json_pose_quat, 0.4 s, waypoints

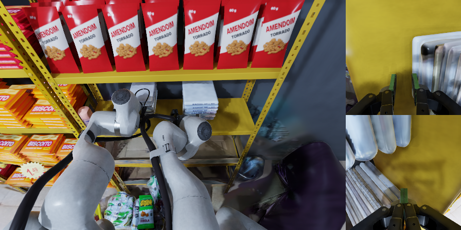R 534 -53 40, 71 35 -61, -67 5 -74, 0. L 563 103 29, 43 -4 -90, 90 -8 43, 30. Camera -62 -47 752, 66 -3 -75, -8 -100 -3
{"right": {"position": [0.534, -0.053, 0.040], "rotation": [0.411, -0.669, 0.598, -0.163], "gripper": 0.000}, "left": {"position": [0.563, 0.103, 0.029], "rotation": [0.165, 0.721, 0.656, 0.148], "gripper": 0.030}}

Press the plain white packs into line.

{"right": {"position": [0.542, -0.053, 0.040], "rotation": [0.411, -0.669, 0.597, -0.163]}, "left": {"position": [0.567, 0.104, 0.051], "rotation": [0.182, 0.714, 0.655, 0.165]}}
